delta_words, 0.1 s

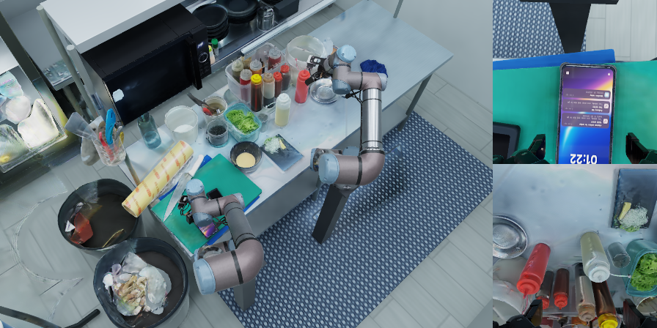R 314 1495 1377, -33 88 36, -76 -2 -65, 88. L -225 1834 802, 0 100 0, -75 0 -66, 88. Camera 1904, 0 86 51, 100 0 0

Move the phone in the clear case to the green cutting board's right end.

L right 1 down 3 near 1 tipaway 0
